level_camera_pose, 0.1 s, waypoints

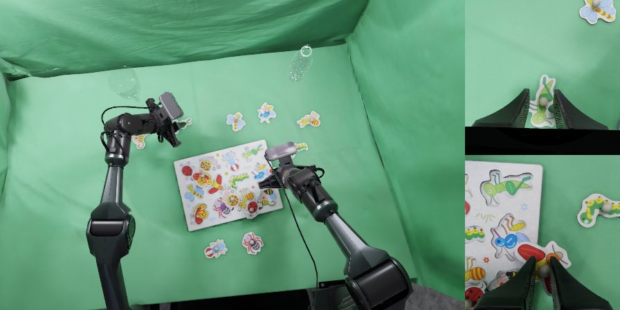R 142 978 133, -8 97 23, 95 1 30, 11. L -168 994 300, 48 82 31, 54 0 -84, 29. Camera 1037, 0 98 19, 100 0 0
R536745283492597523595501530011 L458749325548582531554500416029

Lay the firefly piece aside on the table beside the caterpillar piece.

R548747281500597525600501496000 L458749325547583531554501416028
